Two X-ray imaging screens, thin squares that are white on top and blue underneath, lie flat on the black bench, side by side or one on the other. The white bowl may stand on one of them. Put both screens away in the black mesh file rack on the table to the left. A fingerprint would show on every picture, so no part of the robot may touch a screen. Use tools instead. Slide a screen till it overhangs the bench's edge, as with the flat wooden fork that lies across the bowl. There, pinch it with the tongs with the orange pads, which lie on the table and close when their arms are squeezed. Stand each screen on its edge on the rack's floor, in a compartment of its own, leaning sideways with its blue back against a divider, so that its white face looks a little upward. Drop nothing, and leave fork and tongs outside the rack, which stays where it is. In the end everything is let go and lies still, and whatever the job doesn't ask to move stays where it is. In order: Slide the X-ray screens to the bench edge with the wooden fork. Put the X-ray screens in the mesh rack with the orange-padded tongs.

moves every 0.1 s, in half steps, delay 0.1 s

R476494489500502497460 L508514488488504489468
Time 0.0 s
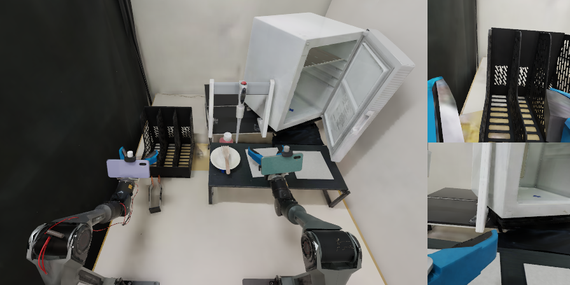C546 R561667400496503600600493504127 L421672403501507600600494499128

R453488478500506494460 L514530474477510480468
R438482470498506491460 L520540463467510473481
R437474466498508491460 L525540456463510474500
R439476466494506497460 L525542453460506477500
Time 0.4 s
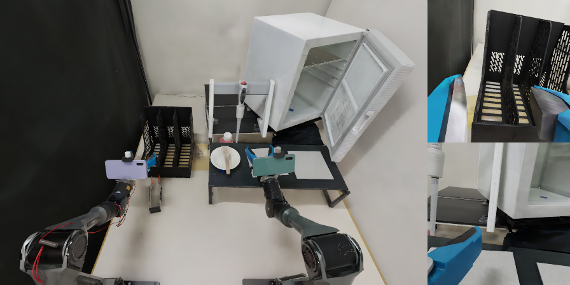C546 R551665397498505600599490502061 L424679398507523597598481497096

R439478466493506498475 L524540454459504481500
R436478468490504501491 L524538454458500489500
R434478468487502504500 L521540452456496494500
R432484467483500508500 L521544449457490501500
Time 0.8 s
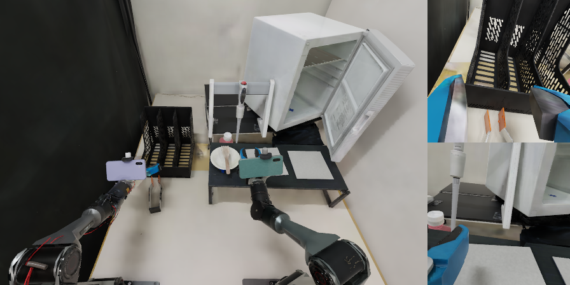C546 R539664391500511599599490501037 L427688390511547588596473503096

R431492468480498507500 L524544449459488508500
R435498470478496509500 L522540450467486517500
R442500474480496507500 L518532457474486518500
R450498478483494508500 L510524467482486519500
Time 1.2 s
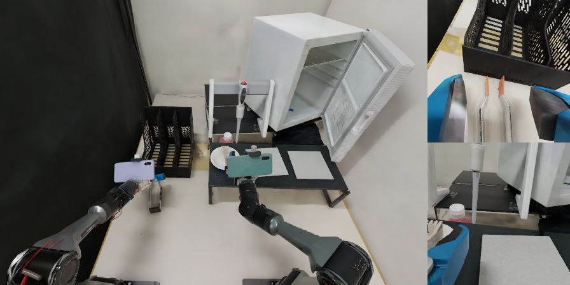C546 R529664385499523597600495502037 L432697381503566575597481513096

R465494485490496507500 L502512482489490515500
R470492487491494505500 L501512486494492514500
R471490489493494507500 L502512487495494515500
R469488490493494507500 L503510489496494514500
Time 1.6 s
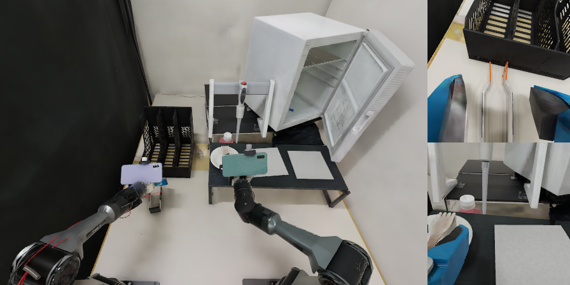C546 R524665383497530595600498503037 L433700378494570572598490518096

R469488490494494505500 L502508490498496513500
R471488491494494505500 L500506492498496513500
R472488493496494504500 L499506493498496513500
R472488493496494504500 L500508492498496513500
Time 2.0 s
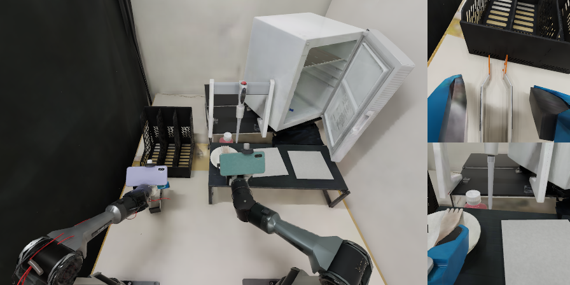C546 R521665381496534594600500504037 L435702376490571570598496519096

R474488492497494506500 L500504494499496511500
R479490495498494504500 L499498499501496507500
R482490498500494503500 L496494501503498506500
R486486499 L496494504
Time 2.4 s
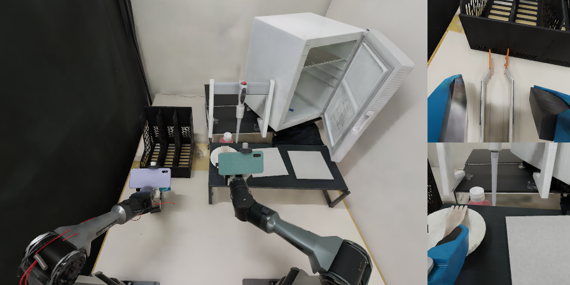C546 R520666380495537593600502505037 L435704374486571569598500520096

R486484499 L497494503
R487484501 L496496501
R487484501 L496496501
R490486501
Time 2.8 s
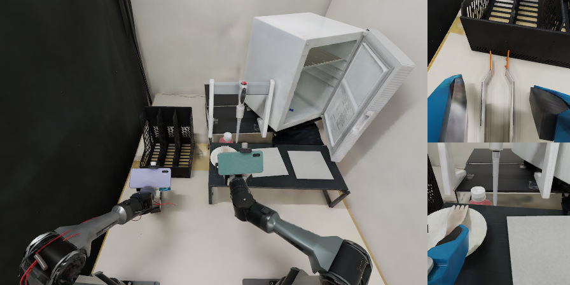C546 R519665380494536593600502506037 L435703375485570570598501520096

R494490500
R497494500
hold
hold
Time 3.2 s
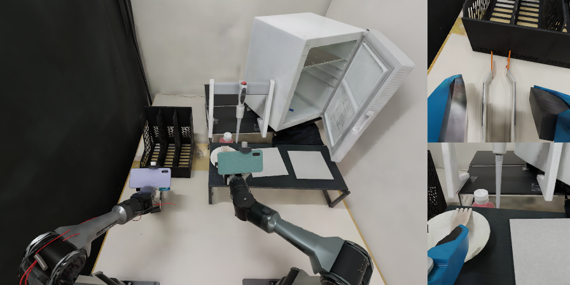C546 R518664380493536593600502507037 L435703375485570570598501520096

hold
R500514506497500500500 L501522501
R498530510492498500500 L501544504
R495538512489496499500 L501556504
R498546515487498498500 L506560500
